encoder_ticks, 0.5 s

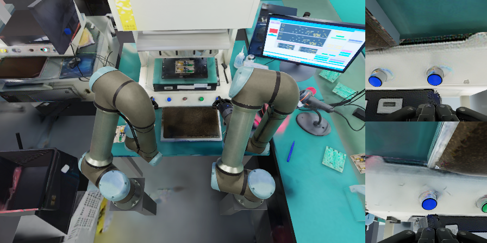R joints 76 -53 150 -250 -69 -10, 517 -197 105, 89 16 -43, -17 99 1, 1. L joints 51 -54 150 -248 -64 -13, 519 204 110, 89 -16 -42, 18 98 0, 1. Camera -185 1 1090, 49 2 -87, -1 -100 -2
2915,1446,3750,-797,1263,1938,1,2627,1430,3756,-776,1315,1904,1

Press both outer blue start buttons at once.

2917,1474,3732,-807,1262,1939,0,2644,1465,3732,-790,1300,1913,0
